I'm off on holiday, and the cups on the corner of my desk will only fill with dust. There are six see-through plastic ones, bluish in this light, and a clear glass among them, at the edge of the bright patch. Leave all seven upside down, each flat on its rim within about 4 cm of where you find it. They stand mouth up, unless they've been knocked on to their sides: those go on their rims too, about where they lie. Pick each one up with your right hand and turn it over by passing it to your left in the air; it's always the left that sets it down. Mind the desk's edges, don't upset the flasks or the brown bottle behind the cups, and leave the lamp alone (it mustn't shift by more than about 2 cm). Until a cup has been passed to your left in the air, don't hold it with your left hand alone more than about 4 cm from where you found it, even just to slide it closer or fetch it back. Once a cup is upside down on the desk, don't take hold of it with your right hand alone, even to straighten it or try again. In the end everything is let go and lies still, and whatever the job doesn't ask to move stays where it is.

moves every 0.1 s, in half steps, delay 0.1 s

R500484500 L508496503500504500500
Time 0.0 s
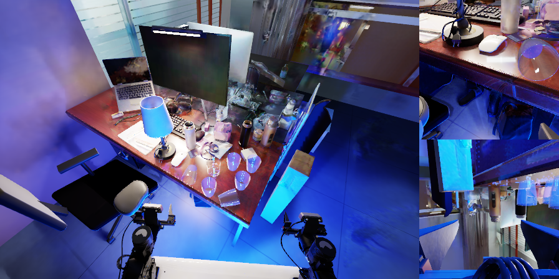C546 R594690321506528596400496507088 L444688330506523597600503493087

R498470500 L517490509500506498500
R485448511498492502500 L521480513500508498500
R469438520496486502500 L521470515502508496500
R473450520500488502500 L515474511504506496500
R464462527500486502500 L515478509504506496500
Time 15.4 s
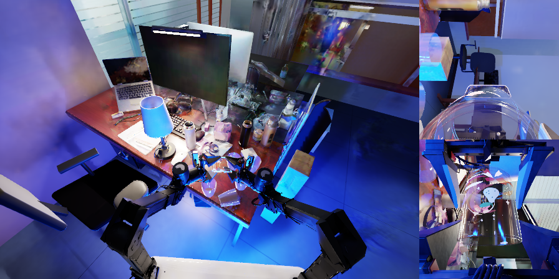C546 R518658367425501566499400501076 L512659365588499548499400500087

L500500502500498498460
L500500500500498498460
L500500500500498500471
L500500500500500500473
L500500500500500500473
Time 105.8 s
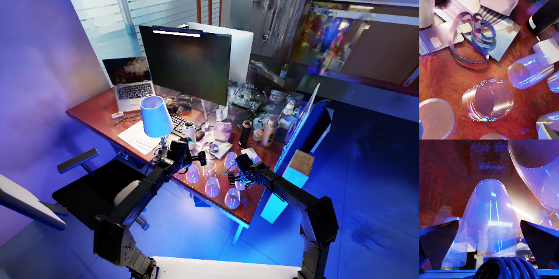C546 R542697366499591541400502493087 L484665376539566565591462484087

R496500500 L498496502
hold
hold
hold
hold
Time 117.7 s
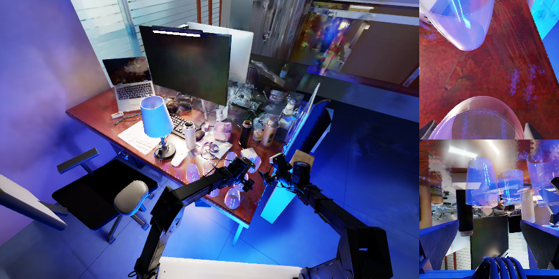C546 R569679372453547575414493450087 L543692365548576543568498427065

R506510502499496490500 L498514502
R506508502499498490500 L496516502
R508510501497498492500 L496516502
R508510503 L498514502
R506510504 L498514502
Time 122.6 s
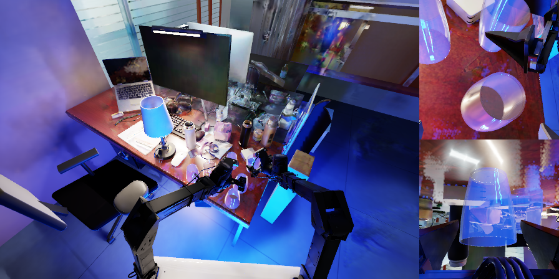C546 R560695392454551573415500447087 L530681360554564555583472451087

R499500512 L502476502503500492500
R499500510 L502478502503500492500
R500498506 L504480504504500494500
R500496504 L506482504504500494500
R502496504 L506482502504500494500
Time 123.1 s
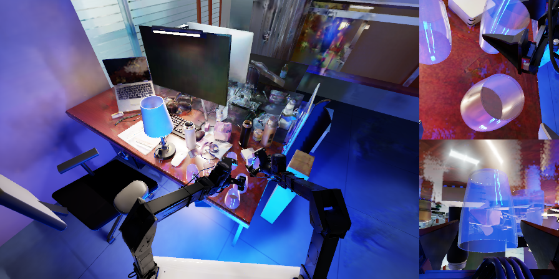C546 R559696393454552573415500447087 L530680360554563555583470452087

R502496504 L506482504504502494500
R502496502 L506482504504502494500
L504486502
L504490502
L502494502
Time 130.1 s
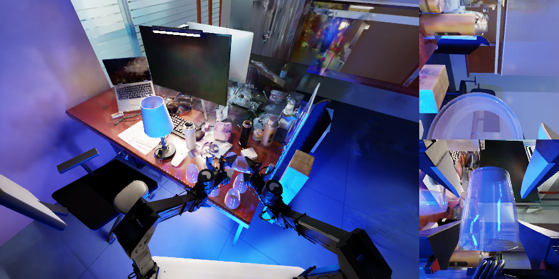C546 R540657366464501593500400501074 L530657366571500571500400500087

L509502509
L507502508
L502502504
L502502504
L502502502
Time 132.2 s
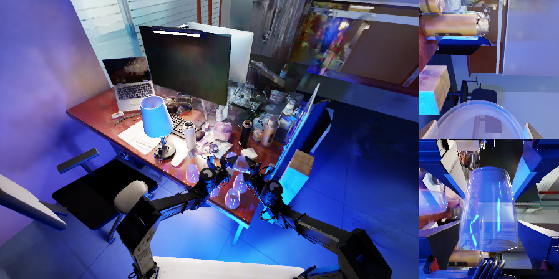C546 R540657366464500593500400500085 L531658367571501571501400501064

R505502484 L502498502
R512502471 L513500511504500506490
R518504463 L523504520505500510490
R521502458 L530510526507498522490
R523500456 L532516526510498529490
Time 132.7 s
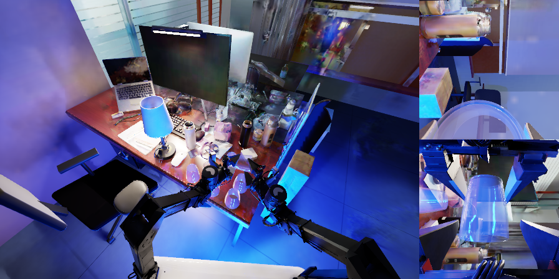C546 R542656360464499593501400500087 L534659370571503571506400498064

R527500460498500496500 L532516526512498535490
R528502464495500492500 L530518526515498537490
R528502466495502486500 L530520528515498541490
R528500468493502480500 L532520526515498541490
R530502474492502470500 L530520526515500541490
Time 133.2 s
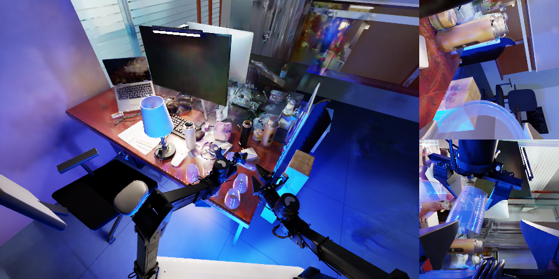C546 R548652351465499593497400498087 L542663377568515572533406489064

R531504478492502464500 L530522526515502541490
R527502480491500459500 L528522526513502541490
R527500480491500455500 L528522524513502543490
R529502482489498453500 L528524522513504543490
R529504484489498453500 L526526522513506543490
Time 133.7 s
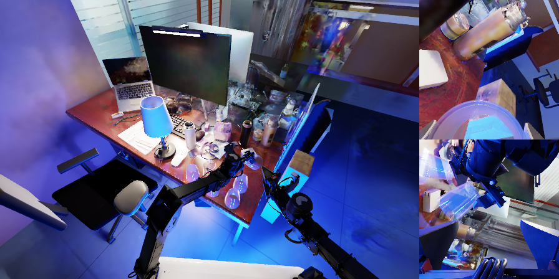C546 R555648346468512594470405502087 L549667383563528573560423478064

R529506486487496453500 L524528522513506543490
R527506486487496453500 L526528522513506543490
R527508486487494453500 L525530520513508543490
R529512488487494455500 L523530520513508543490
R527516490487492455500 L519532521513510543490
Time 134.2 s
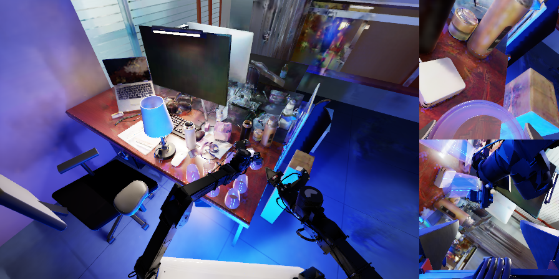C546 R562646343473528592439421506087 L556674389556540572579449467064

R525520490487492457500 L517534519511510543490
R519526491485492463500 L515536515511510543490
R518530493486492467500 L513538513511512543490
R512532493488492473500 L511538509509512541490
R508530495491492479500 L507536510509512540490
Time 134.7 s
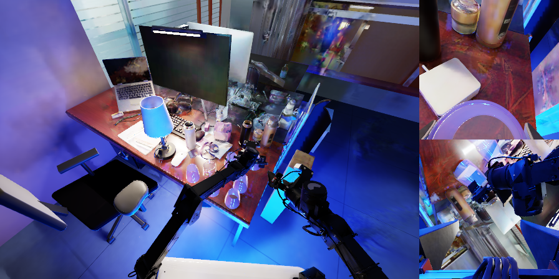C546 R567650342479543588418443508087 L561683393547552571587483454064

R506528496493494486500 L504534506506508532490
R504526496495496492500 L502534504506506526490
R502526496496498496500 L500530504503504514490
R502522498 L500522504502502506490
R502514500 L500510504
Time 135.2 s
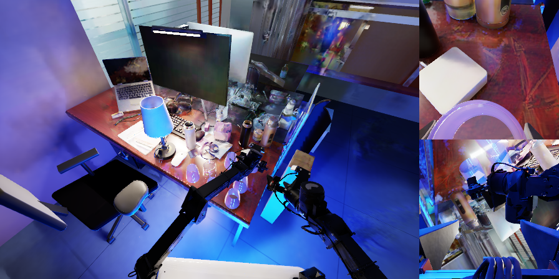C546 R567654342480546586414449507087 L562691394542558570586499449064

R500512498 L500508504
R500512498 L500512502
R500514498 L500510502
R500512498 L500510504
R500512498 L500508504
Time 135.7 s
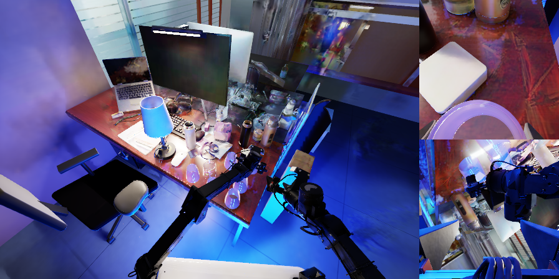C546 R568656342480546586414449507087 L562694394542557570586500449064

R500514498 L498512502
R500514498 L498512502
R500510498 L498504502
R500508498 L498504500
R500506498 L496504500
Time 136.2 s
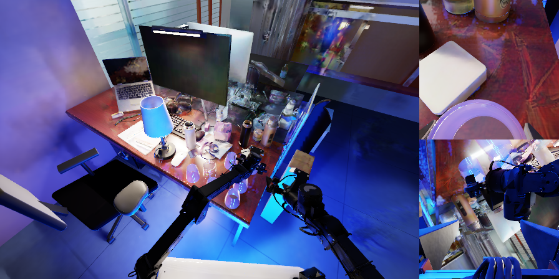C546 R568657342480546587414449507087 L563696395543556571586500449064

R502506498 L496504500
R502506498 L498504500
R500506498 L498504498
R500506498 L498504498
R500504498 L498504500
R500504498 L498504500
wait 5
L498502498498500502524
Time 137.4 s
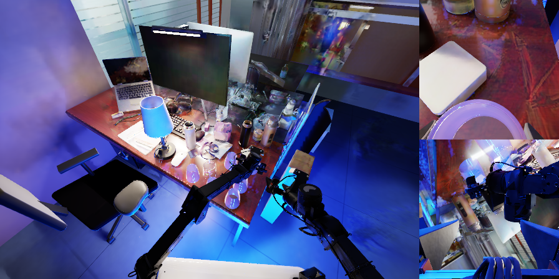C546 R568658342479546586414449507087 L563696395543556571586499449064

L498502498498500502524
L495488492500500500518
L495466488
L484438477504502496500
L478414467506502494500
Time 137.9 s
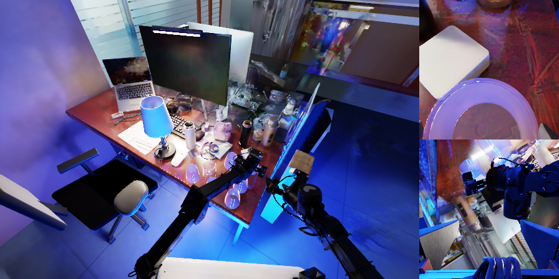C546 R568658342479546586414449507087 L560698392540561569586501449087

L467400456508504493500
L460398449506506494500
L454402447504508496500
L450404445504508496500
L450420447502510498500
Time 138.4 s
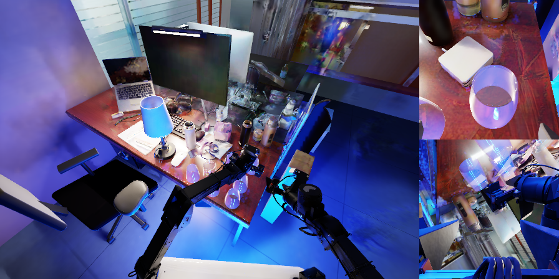C546 R568658342479546586414449507087 L550678381543559568585499447087

L453430453502512500500
L461440459502512500500
L462448465502512500500
L470456470502510500500
L476462476502508500500
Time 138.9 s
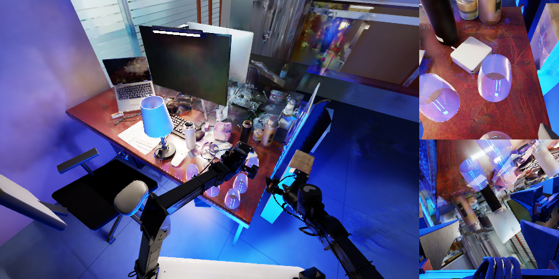C546 R568658342479546586414449507087 L540664371548559565581499441087

L483472481502506500500
L487478487
L494484494
L498488496
L500490498
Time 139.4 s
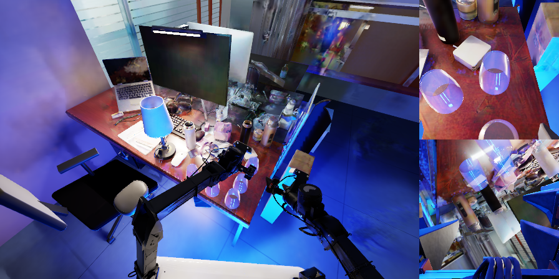C546 R568658342479546586414449507087 L536660368550559563579499439087

L500488498
L502488498
L502488498
L500490500
L502494500
L502496502
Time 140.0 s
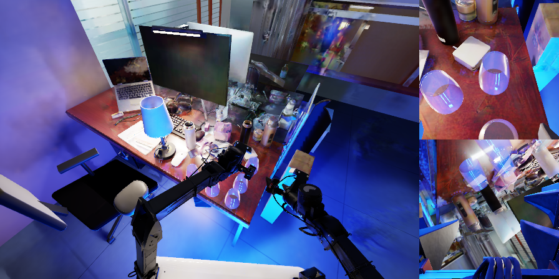C546 R568658342479546586414449507087 L536659367550559563579499438087

hold
hold
hold
hold
hold
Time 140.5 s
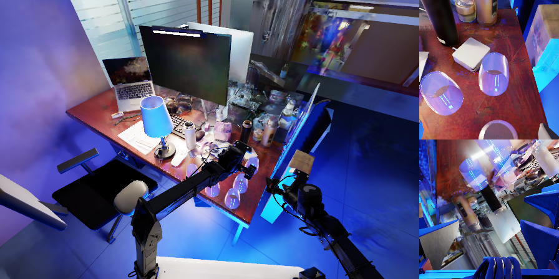C546 R568658342479546586414449507087 L537659367551558564579499438087

hold
hold
hold
hold
hold
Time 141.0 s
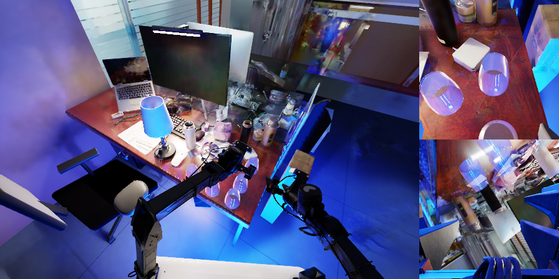C546 R568658342479546586414449507087 L537659367551558564579499438087

hold
hold
hold
hold
hold
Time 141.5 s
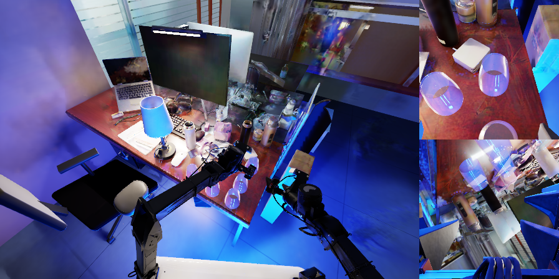C546 R568658342479546586414449507087 L537659368551558564579499438087

done
